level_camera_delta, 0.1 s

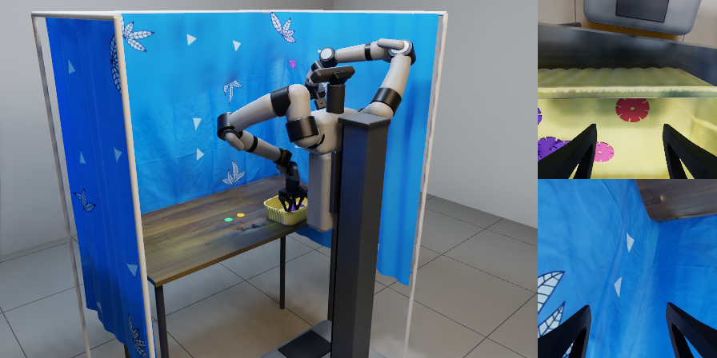R 174 386 2001, 0 78 63, -92 24 -30, 59. L 95 779 1770, 0 100 -1, -67 -1 -74, 52. Camera 824, 0 34 94, 100 0 0

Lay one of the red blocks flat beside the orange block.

R500500500500500500501 L501507499501499499501
